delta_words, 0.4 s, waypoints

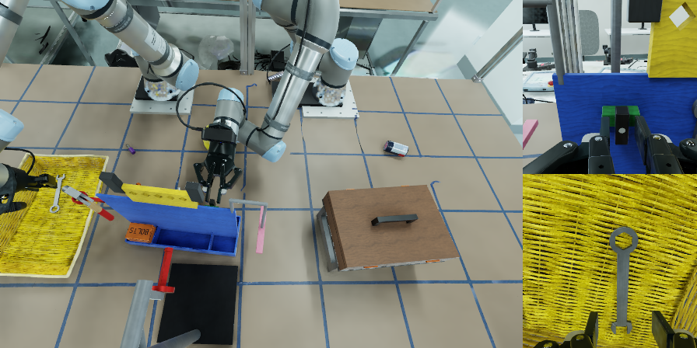R -650 737 343, -6 95 31, -98 1 -22, 51. L -94 600 258, -11 21 -97, -99 -1 11, 25. Camera 813, 5 87 49, 100 -5 0

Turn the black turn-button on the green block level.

R right 0 tipaway 0 close 1 L down 2 near 4 tipaway 0 close 2
